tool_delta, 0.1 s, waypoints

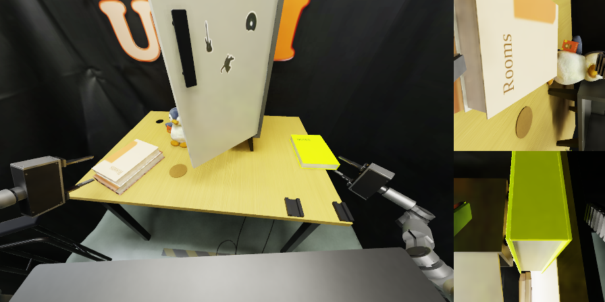R 546 552 498, -59 0 81, 1 100 0, 81. L -534 428 370, 18 46 87, 23 -88 42, 92. Base. Head -2 42. Camera 578, -1 67 74, 100 1 0

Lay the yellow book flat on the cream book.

R501500511500500500499 L500501500501500499501 B500500500 E500499
